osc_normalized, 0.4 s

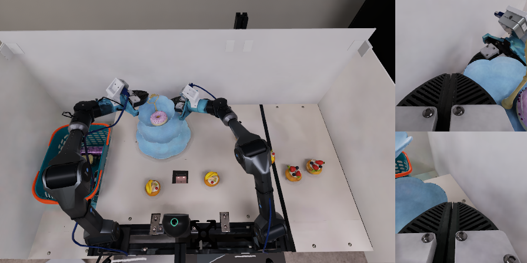R 536 71 155, 39 86 -34, 91 -41 0, 0. L 501 171 249, 61 -72 -34, -76 -65 0, 0. Camera -93 -30 935, 52 -1 -85, -2 -100 1

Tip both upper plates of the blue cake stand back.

[0.008, 0.006, -0.139, -0.005, 0.001, 0.000, 1.00, 0.010, 0.000, -0.154, 0.000, 0.000, 0.000, 1.00]
